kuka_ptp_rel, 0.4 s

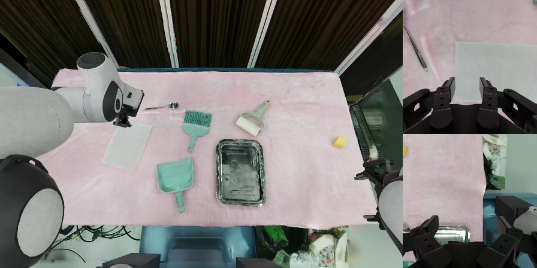R joints -11 -44 -17 -155 -12 111 26, 278 -409 297, -1 1 -100, -100 0 1, 85. L joints 0 21 3 -122 -1 143 59, 575 283 94, 0 1 -100, -98 18 0, 37. Camera 195 -17 850, 39 2 -92, 4 -100 -1

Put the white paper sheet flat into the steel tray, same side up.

R: PTP_REL {A1 -0.47, A2 0.34, A3 -0.97, A4 0.35, A5 -0.64, A6 0.10, A7 -1.00}
L: PTP_REL {A1 -0.03, A2 2.40, A3 0.05, A4 2.07, A5 0.17, A6 0.32, A7 0.33}
